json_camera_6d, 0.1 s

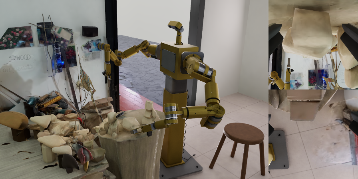R -260 -38 2306, -2 95 33, -36 -31 88, 91. L 18 265 1543, -48 26 84, -82 20 -53, 75. Camera 841, 0 -94 -34
{"right": {"position": [-0.260, -0.038, 2.306], "rotation": [-0.933, 0.097, -0.346, -0.358, -0.311, 0.880], "gripper": 0.091}, "left": {"position": [0.018, 0.265, 1.543], "rotation": [0.306, 0.944, -0.119, -0.822, 0.200, -0.533], "gripper": 0.075}}

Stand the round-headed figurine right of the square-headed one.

{"right": {"position": [-0.260, -0.038, 2.306], "rotation": [-0.933, 0.096, -0.346, -0.358, -0.312, 0.880], "gripper": 0.091}, "left": {"position": [0.021, 0.258, 1.536], "rotation": [0.306, 0.945, -0.118, -0.822, 0.200, -0.533], "gripper": 0.076}}
